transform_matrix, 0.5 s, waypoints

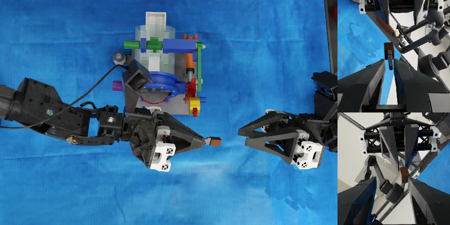R -85 -156 234, -1 99 17, 56 14 -81, 30. L -93 -67 227, -6 -97 -24, -59 -16 79, 3. Camera -168 -2 809, 21 -2 -98, 1 -100 2
right matrix: 0.827 0.562 -0.006 -0.085 -0.090 0.143 0.986 -0.156 0.555 -0.815 0.169 0.234; gripper: 0.030
left matrix: 0.804 -0.592 -0.063 -0.093 -0.193 -0.160 -0.968 -0.067 0.563 0.790 -0.243 0.227; gripper: 0.003

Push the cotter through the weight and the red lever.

right matrix: 0.826 0.563 -0.012 -0.086 -0.084 0.144 0.986 -0.155 0.557 -0.814 0.167 0.232; gripper: 0.029
left matrix: 0.812 -0.584 -0.009 -0.090 -0.079 -0.094 -0.992 -0.070 0.579 0.806 -0.122 0.244; gripper: 0.000
